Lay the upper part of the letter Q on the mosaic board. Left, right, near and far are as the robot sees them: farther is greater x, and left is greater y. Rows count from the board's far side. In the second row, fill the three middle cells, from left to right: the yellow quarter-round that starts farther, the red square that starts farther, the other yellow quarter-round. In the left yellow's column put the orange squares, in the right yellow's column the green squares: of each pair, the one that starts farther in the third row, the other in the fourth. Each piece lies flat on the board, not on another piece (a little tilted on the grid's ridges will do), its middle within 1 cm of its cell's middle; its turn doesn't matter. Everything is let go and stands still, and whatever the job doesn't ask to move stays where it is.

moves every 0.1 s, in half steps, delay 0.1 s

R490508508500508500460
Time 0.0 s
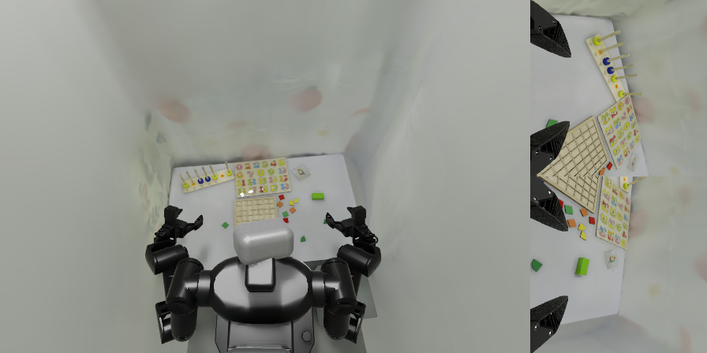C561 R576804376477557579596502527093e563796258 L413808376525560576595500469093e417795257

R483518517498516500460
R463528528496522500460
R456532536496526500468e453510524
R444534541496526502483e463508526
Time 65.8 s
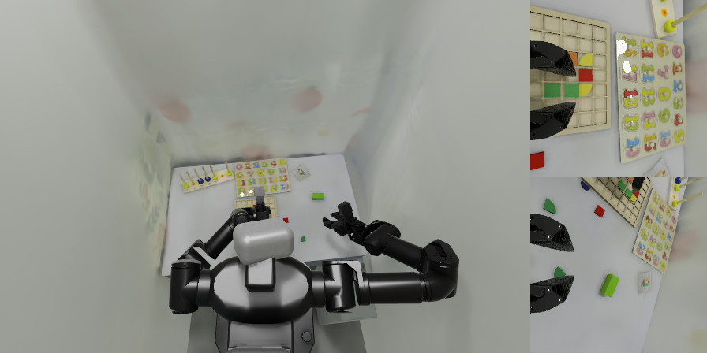C561 R571829376468575558587500549036e625720285 L489848395498586550600500505039e427794311

L502514500
L502514500
L504516500e493492512
L504514500e491492514
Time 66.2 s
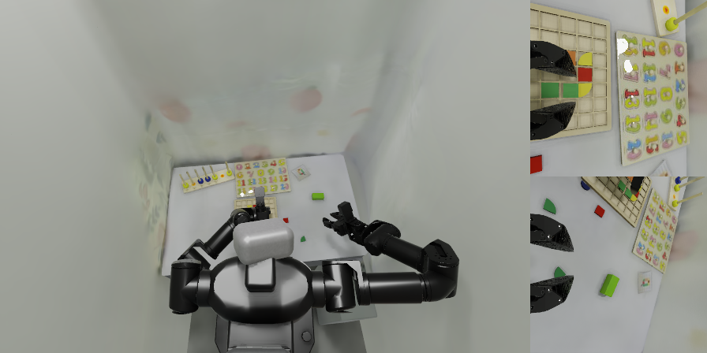C561 R571829376468575558587500549036e625720285 L489851396498586550600500505039e427794311

L500510500
L500506498
L502504498
hold
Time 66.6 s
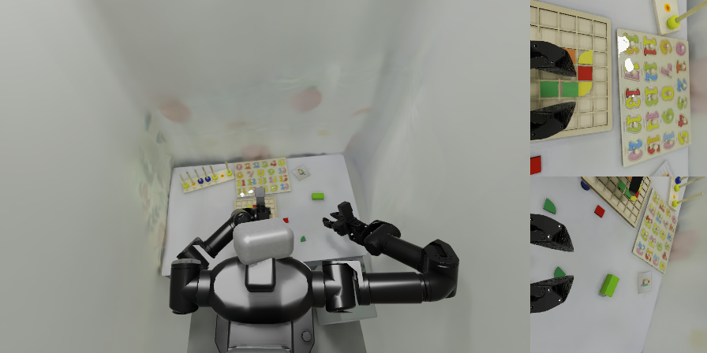C561 R571829376468575558587500549036e625720285 L490852396498586550600500504039e426793313

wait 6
L500508500
L502516498
L500518498
L502516496498500500500
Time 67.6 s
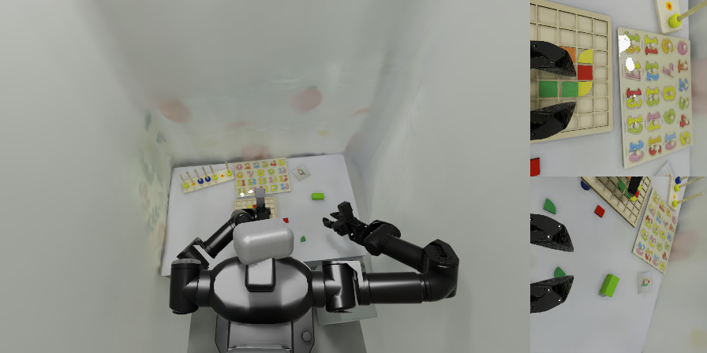C561 R571829376468575558587500549036e625720285 L490854396498586550600500504039e426793313

L500514498
L502512498e492494510
L500512498e490492510
L498510500
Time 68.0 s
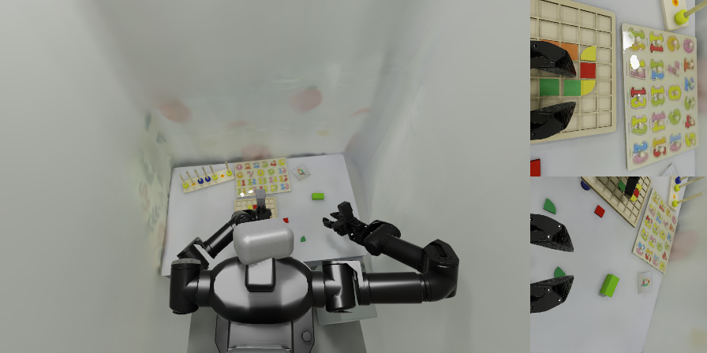C561 R571829376468575558587500549036e625720285 L490857395498587549600499505039e426793313

L498506500500502500471
L498502500500500500471
L498500500500500502478
L500500500498500500487
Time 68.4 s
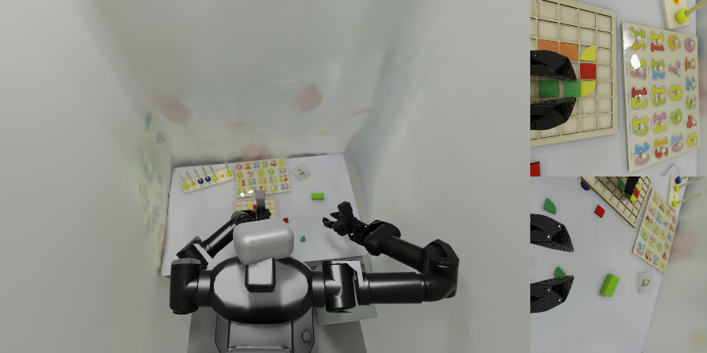C561 R571829376468575558587500549036e625720285 L490858396498587550600500504023e425792314

L500500500500500500487
L498500500500500500487e492496506
Le494496508
hold
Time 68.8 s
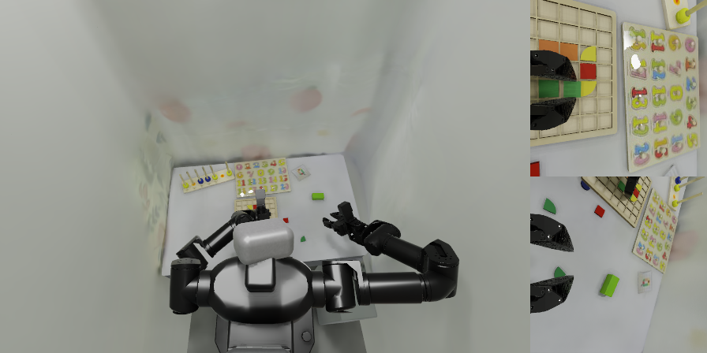C561 R571829376468575558587500549036e625720285 L490858396498587549600500504023e424792314

L500496500
L500492500
L500490498500496500490
L500488496500492500490
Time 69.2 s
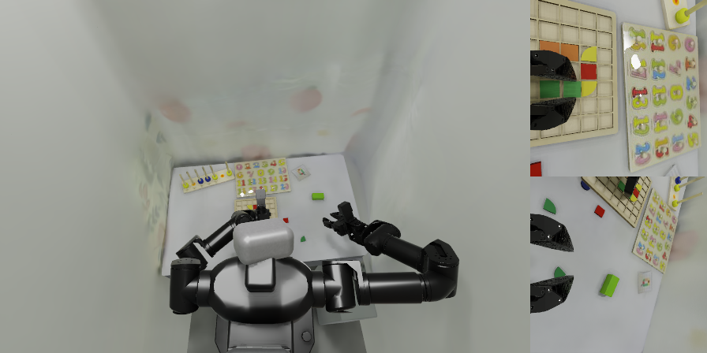C561 R571829376468575558587500549036e625720285 L490858395498587549600500504023e424792315

L504494496
L504498498
hold
hold
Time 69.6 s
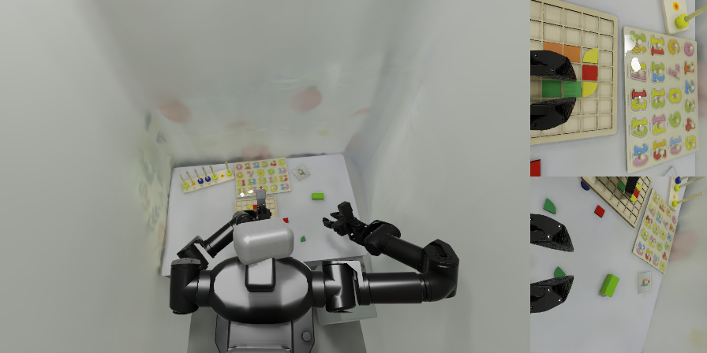C561 R571829376468575558587500549036e625720285 L490856395496587549600501507023e425792314

L500502500500500498505
L500506500
L500508498500500500507
L502508498
L502506498500502500514
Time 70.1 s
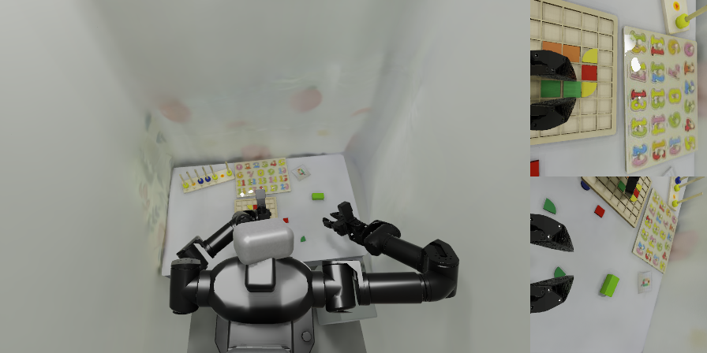C561 R571829376468575558587500549036e625720285 L490857395496587549600500507024e425792314

L502502498500502500514e494496506
L500502498500500500511
hold
hold
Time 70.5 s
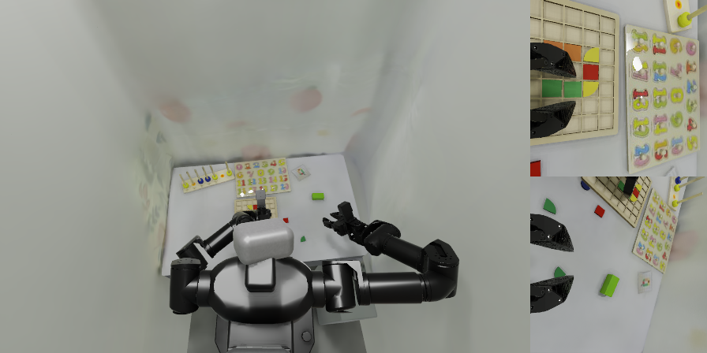C561 R571829376468575558587500549036e625720285 L490858395497587549600500507036e424792314

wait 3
L498484498500500500508
L498468496500500500508
L494448492500500500540
L489436486500500500540
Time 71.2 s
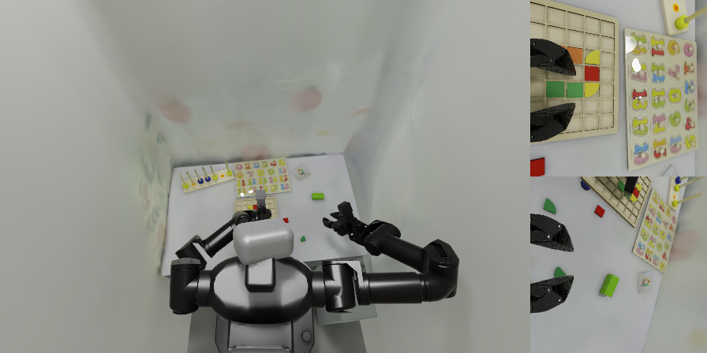C561 R571829376468575558587500549036e625720285 L490854393496587549600501506047e423792314

L485432479502500498536
L481436471502500498519
L478440467500500500508
L481440469
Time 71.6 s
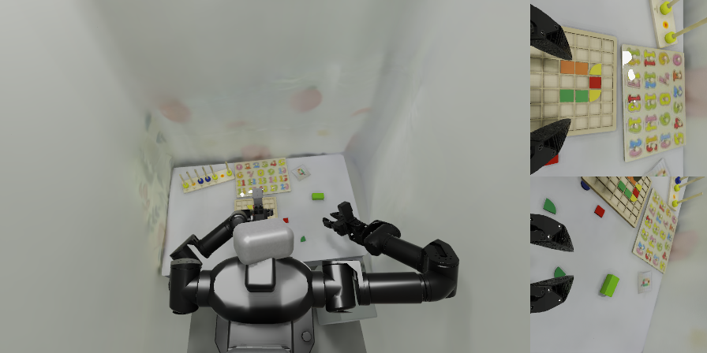C561 R571829376468575558587500549036e625720285 L487842389496587549600501506087e419791313

L481448481e411390598
L475456487504504506500
L490478490
L498492498
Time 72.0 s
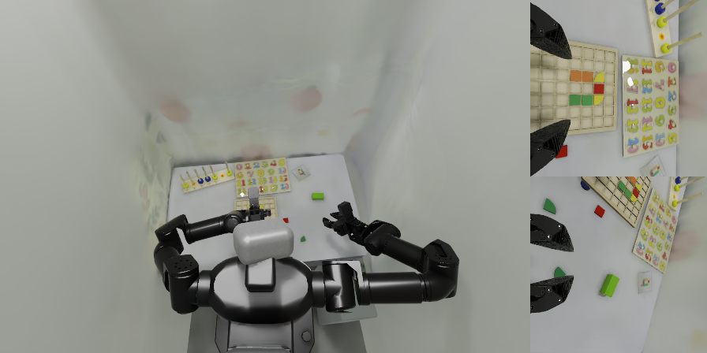C561 R571829376468575558587500549036e625720285 L483831384497587549600500507089e404774328

hold
hold
hold
hold
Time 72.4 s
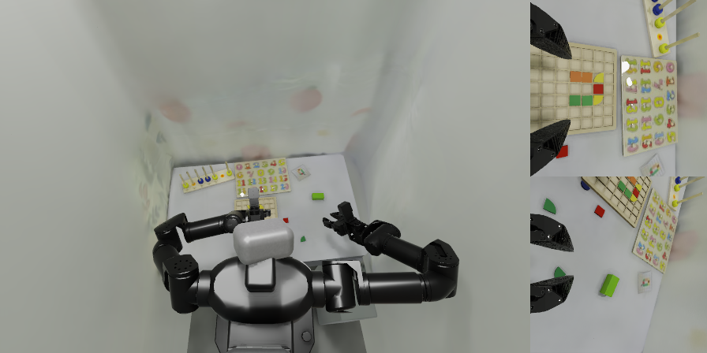C561 R571829376468575558587500549036e625720285 L483831384497587549600500507089e403773329

hold
hold
hold
hold
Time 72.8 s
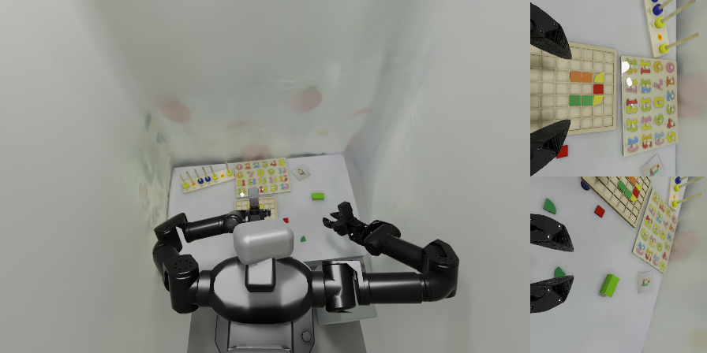C561 R571829376468575558587500549036e625720285 L483831384497587549600500507089e403773329

hold
hold
hold
hold
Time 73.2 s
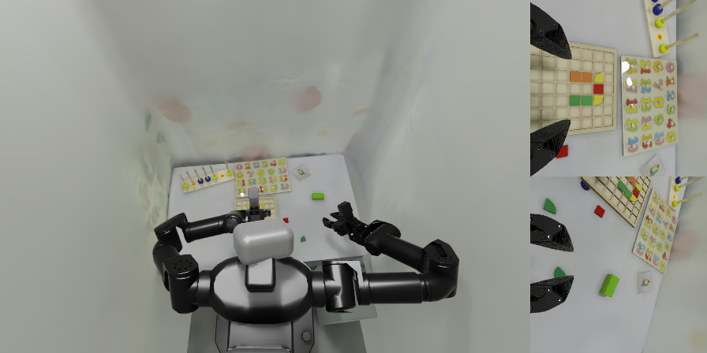C561 R571829376468575558587500549036e625720285 L483831384497587549600500507089e403773329

hold
hold
hold
hold
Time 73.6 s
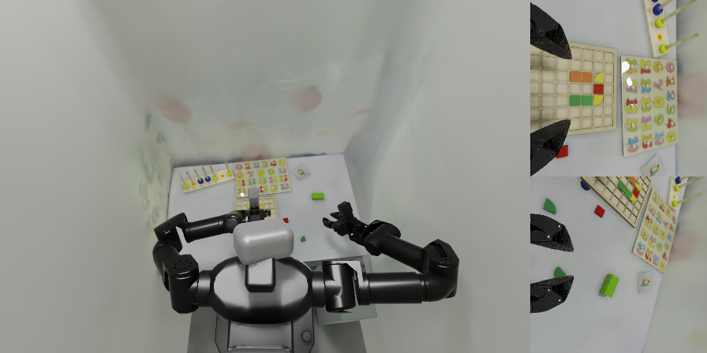C561 R571829376468575558587500549036e625720285 L483831384497587549600500507089e403773329

done
